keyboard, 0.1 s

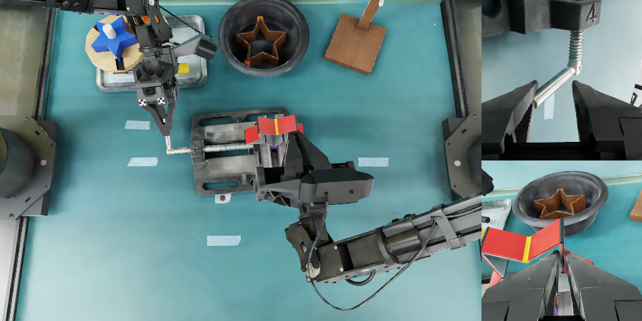R 74 540 166, -12 24 96, 99 15 8, 3. L -151 620 211, 9 66 -75, 8 -75 -65, 28. Camera 674, -2 97 23, 100 2 0

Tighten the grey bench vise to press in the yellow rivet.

R> x3 L> d1 r5 s4 i5 j1 x22
